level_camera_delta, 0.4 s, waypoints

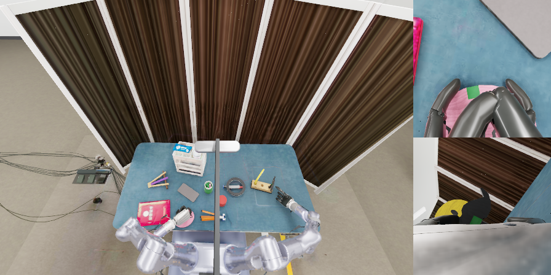R 500 1195 483, -41 -31 86, 25 86 43, 61, tips -17 89 126, -32 134 145, -31 74 86, -43 74 67, -58 71 57. L -163 1277 358, -12 86 50, 97 0 23, 58, tips 24 88 128, 45 133 145, 34 77 77, 47 83 63, 62 81 51. Camera 1289, 0 79 62, 100 0 0

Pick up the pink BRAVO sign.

R500500500500500500505t500500500i500500500 L507501461499500499506t500501499i500499500
